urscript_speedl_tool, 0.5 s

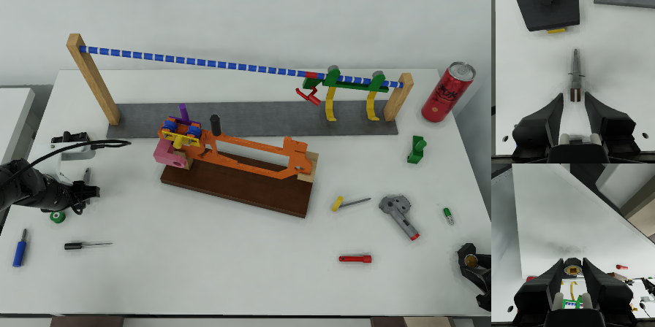R 407 670 169, -34 79 52, -86 -3 -52, 30. L -358 677 309, -3 95 31, 100 0 8, 34. Camera 705, -1 87 50, 100 1 0

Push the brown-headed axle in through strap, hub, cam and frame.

speedl(in_tool([-0.007, -0.008, -0.024, 0.07, 0.04, 0.00]), a=5) # right
rq_move(203) # right
speedl(in_tool([-0.006, 0.002, 0.010, 0.00, -0.03, 0.00]), a=5) # left
rq_move(158) # left
